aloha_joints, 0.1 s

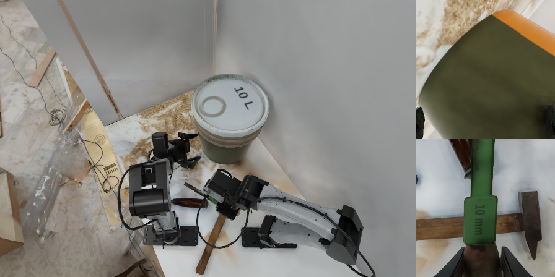R joints 63 58 45 -63 0 0, 87 -13 108, 10 21 -97, 89 -46 -1, 27. L joints 8 90 30 16 50 -90, 341 99 74, 57 -69 -44, 68 10 72, 98. Camera -156 42 982, 51 1 -86, 2 -100 0
[0.143, 1.567, 0.521, 0.284, 0.873, -1.569, 1.00, 1.091, 1.009, 0.782, -1.107, -0.004, -0.001, 0.28]

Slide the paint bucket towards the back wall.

[0.137, 1.563, 0.516, 0.299, 0.883, -1.577, 1.00, 1.091, 1.009, 0.782, -1.107, -0.004, -0.001, 0.00]
